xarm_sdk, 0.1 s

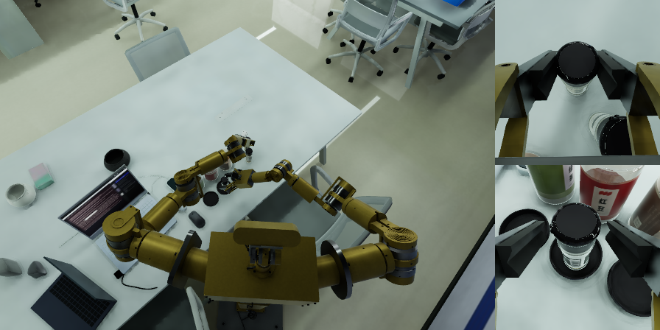R 446 190 83, 21 68 -70, 96 -29 1, 65. L 716 76 90, 57 -18 -80, -31 -95 0, 39. Camera -179 43 1423, 48 2 -88, 5 -100 1
right.set_servo_cartesian([445.7, 189.8, 83.4, 179.5, -45.3, 73.4])
right.set_gripper_position(609)
left.set_servo_cartesian([715.8, 75.7, 89.6, -180.0, -36.7, -18.0])
left.set_gripper_position(364)

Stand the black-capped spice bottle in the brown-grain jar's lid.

right.set_servo_cartesian([444.8, 186.6, 89.4, 179.4, -45.2, 73.5])
right.set_gripper_position(612)
left.set_servo_cartesian([715.6, 76.5, 96.4, -180.0, -36.6, -17.7])
left.set_gripper_position(0)
